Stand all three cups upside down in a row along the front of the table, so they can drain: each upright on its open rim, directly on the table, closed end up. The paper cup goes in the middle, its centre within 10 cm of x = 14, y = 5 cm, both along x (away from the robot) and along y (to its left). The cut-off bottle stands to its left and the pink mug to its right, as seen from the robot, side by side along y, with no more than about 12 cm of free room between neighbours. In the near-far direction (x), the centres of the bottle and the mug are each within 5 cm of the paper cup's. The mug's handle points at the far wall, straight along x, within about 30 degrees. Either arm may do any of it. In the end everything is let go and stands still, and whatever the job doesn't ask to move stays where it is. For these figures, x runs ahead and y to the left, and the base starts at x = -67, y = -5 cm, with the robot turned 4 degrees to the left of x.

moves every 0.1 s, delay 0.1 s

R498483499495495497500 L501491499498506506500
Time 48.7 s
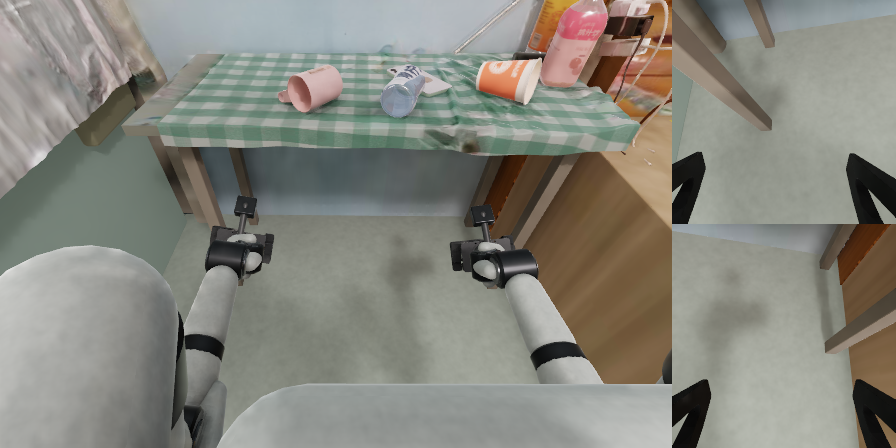C546 R584657382513567573598482499089e573601266 L443653386487566574598521498089e452600268

R496465498491489493500 L502479501497512511500
R495453502492487493500 L500475500497513513500
R495455503493488494500 L498474502498512512500
R494469497493490495500 L500479502498510510500
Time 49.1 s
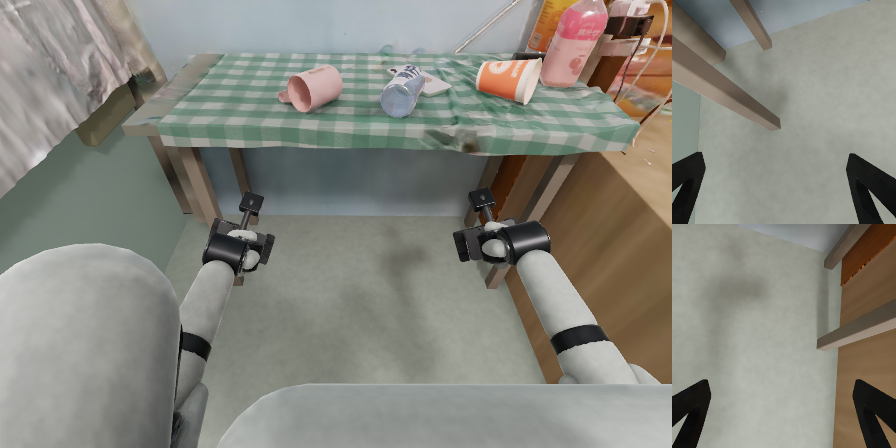C546 R583645381510574567596475513089e580598268 L444648385489567573593532484089e446598267

R490471495493490496500 L502481500498509509500
R488470493492490496500 L503481499498510510500
R488465495493490496500 L503480500498511510500
R488461498495490496500 L502479500498510510500
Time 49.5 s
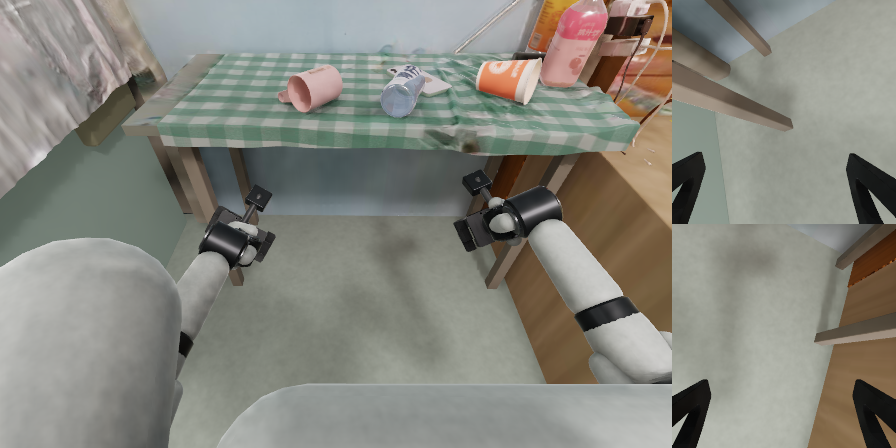C546 R579633379506580560591472529089e589590272 L446642384491569572586543470089e439593267

R487464495494489496500 L502478500499509510500
R486466493493489497500 L504479499499510509500
R493478496496494498500 L501486500499507506500
R493476497497494497500 L501485500499506506500
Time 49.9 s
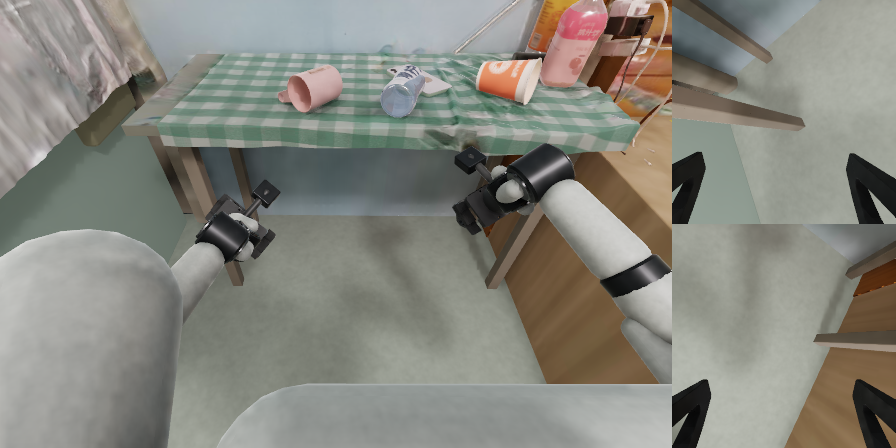C546 R573619378502584554585470543089e596580277 L447636383492569572576551459089e432588268

R487475491494491497500 L505483498498508508500
R484467491493490498500 L507479498498511509500
R493472498498494498500 L501483501500507506500
R493475496497494498500 L500484500500506507500
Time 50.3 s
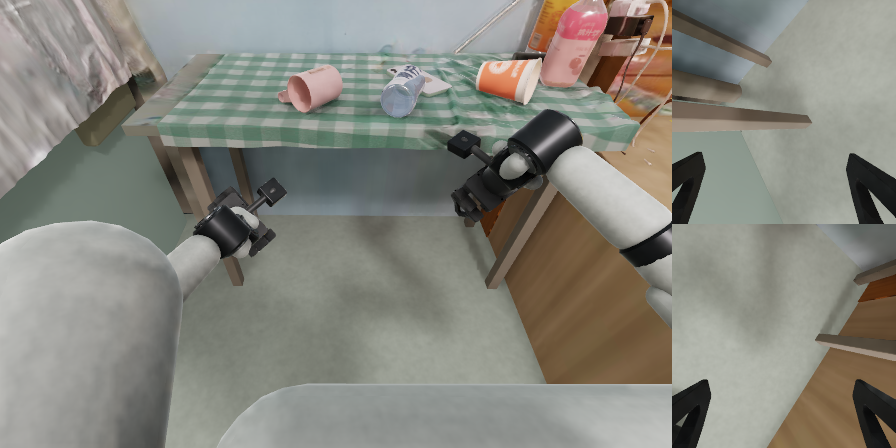C546 R569609377499587549579471554089e600570282 L449631382494570571566556450089e427582269

R487478489494491498500 L505483497498508508500
R485468490494490498500 L508482495497510509500
R493473497498494498500e507465508 L501482501500506506500
R493475495497494498500e506463506 L501482501500506506500
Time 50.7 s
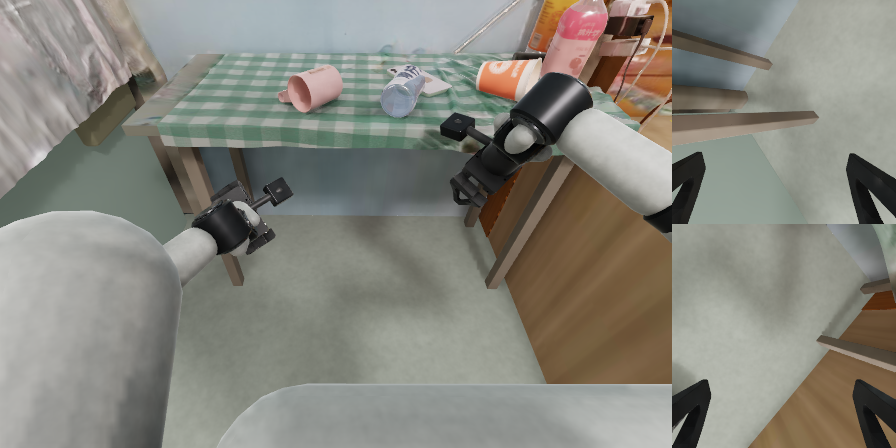C546 R563599374495590543572473565089e603558286 L451626381494572569554561442089e423576271

R490475491495492498500 L506483497499509508500
R487468491495491499500 L508481494498511509500
R492473498499494499500 L502482500500506506500
R493476496498494499500e501464500 L502482500500506506500
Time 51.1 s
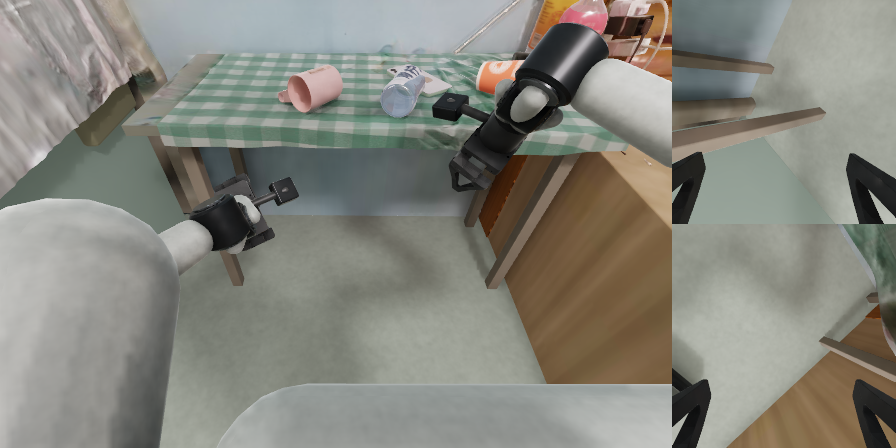C546 R558588372492592538564475573089e604543288 L453621379495573568542564435089e419569272

R489478489494491499500e499456498 L506483496499509507500
R488465491496490499500 L508481494498511509500
R494469500501494499500 L503482500501506506500
R495475497499494499500 L506481500501507505500
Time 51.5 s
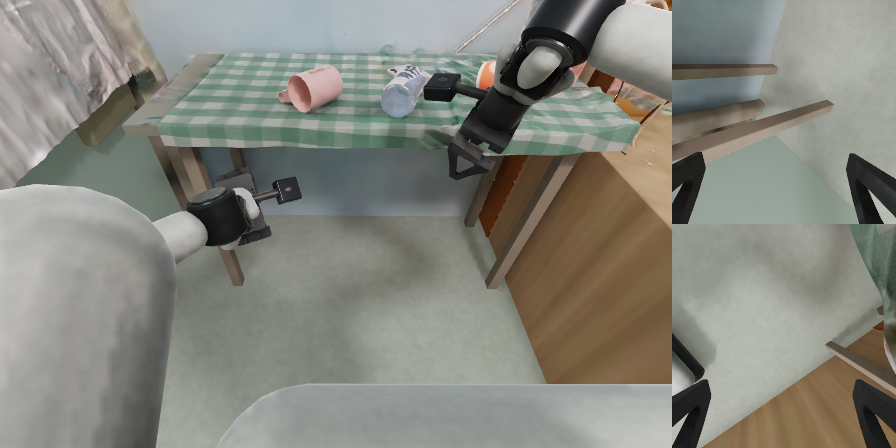C546 R553578368488594531554480581089e603528288 L455616377495574567529566430089e416561273

R491479489495492500500 L509482497499510507500
R489466490496491499500 L510481494498512509500
R494471498500494499500e494468493 L506481500501507505500
R494476495e494475494 L506483499501507505500
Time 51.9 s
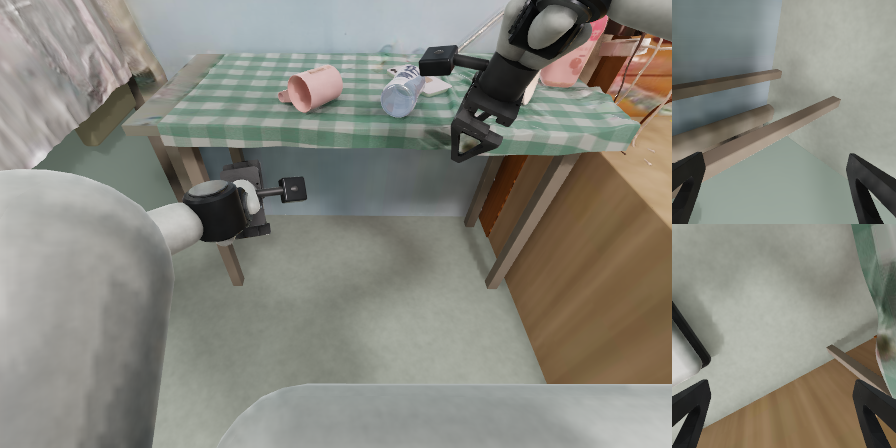C546 R549568365485596525545484588089e601518287 L458611376496574567515566427089e415555273

R492476490 L509484495499509507500
R490468488 L511482492498511508500
R493478491 L506481499501508505500
R492478490 L505482499501508506500
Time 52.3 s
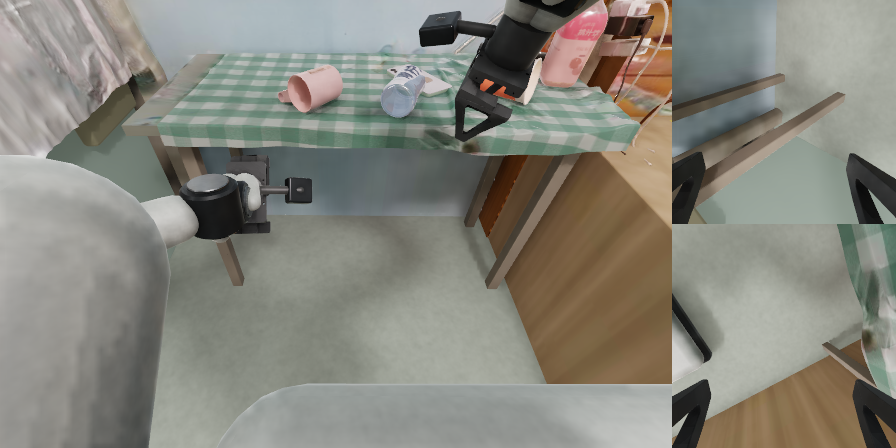C546 R547558363487596526545482588089e599509284 L461606374498575566501566425089e414548273

R491475486 L508483495499509507500e499475501
R489467485e490472488 L512482492498511508500e499472500
R492477490e492477489 L505480500501507506500
R496477491 L504481499501507506500
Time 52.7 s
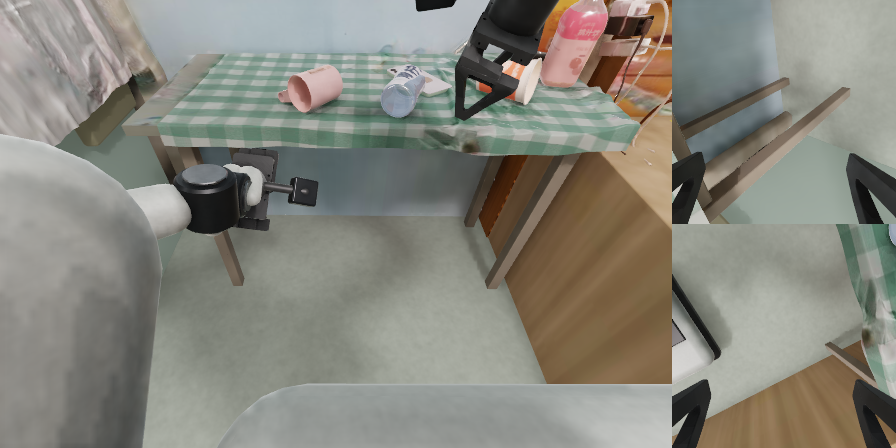C546 R542547357485596525544484588089e597502282 L463601372499576565487564425089e413541273

R498474489 L509483494499510507500
R497468485 L511483491498512508500
R499477490 L506484497500507505500
R502493496e495487490 L507480495500509507500
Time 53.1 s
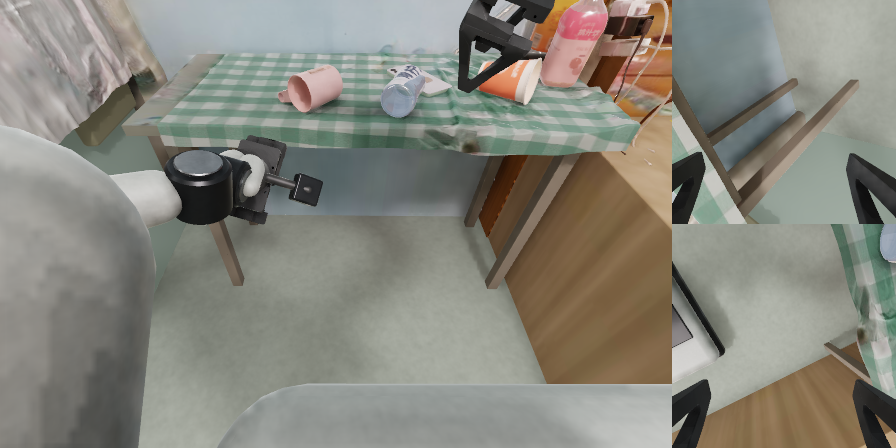C546 R540537354485595526543483589089e594495278 L466596370500577564472562426089e413535272

R504504498e496491492 L512477490499514510500e502471494
L514473488499517511500e502466492
R499496500 L511465493501516512500
L509467492501516513500
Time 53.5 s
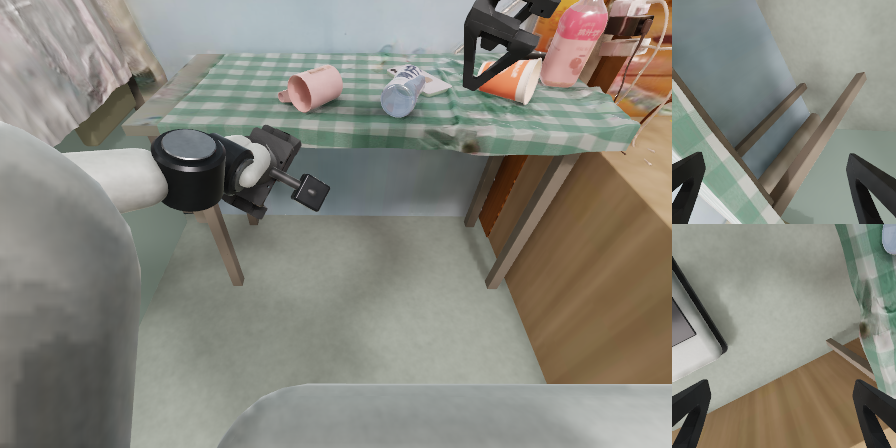C546 R541537353486596524544484588089e593492275 L471588366503578562451555432089e413526270

L513472487499517512500
Re496493494 L511473487499517512500
Re495492493 L510472489500517512500
R501498501 L509470490500516511500e506474489
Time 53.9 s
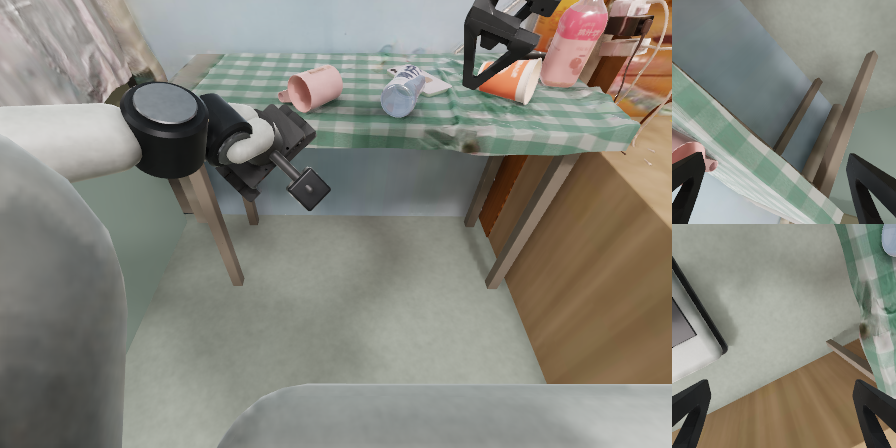C546 R541537352486596524544484588089e592491274 L476578361505580560428545446089e413517266

L509471489500516511500e507474489
L508469490501517511500
L508470491501517511500
Re495493494 L504475489500516511500
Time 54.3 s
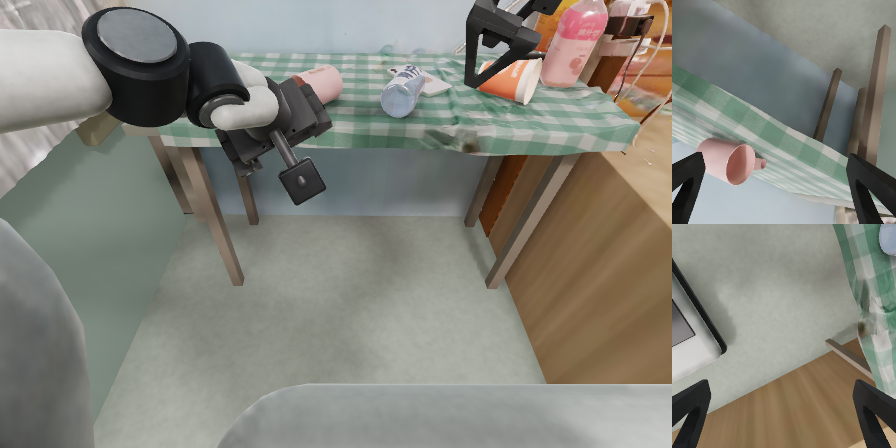C546 R541536353486596525544484588089e592490273 L481567356508581559411532468089e415509263

Re494492494 L503474490501516511500
L503473490501516511500
L502475490501515511500
L501484494500509507500e506488495
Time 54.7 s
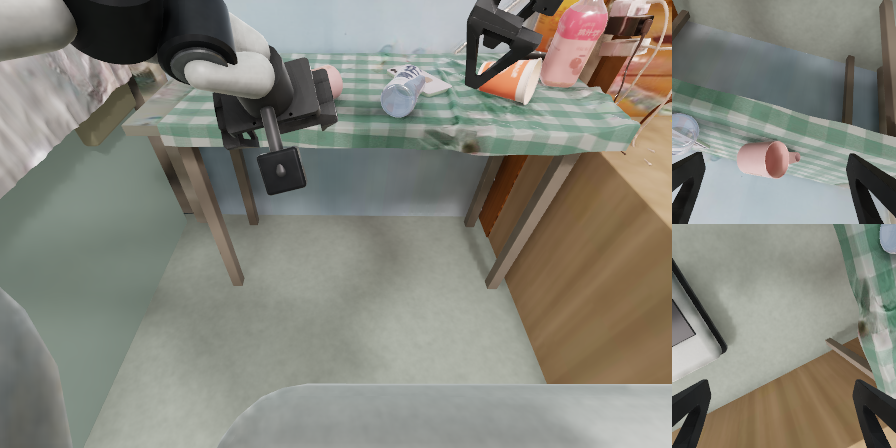C546 R541537353486596524544484588089e591488272 L483558352510582557402518490089e416505261

L501486494500508505500e506489495
L503484493501511506500
L504482493501511506500
R501502500e495495495 L502488497501506504500
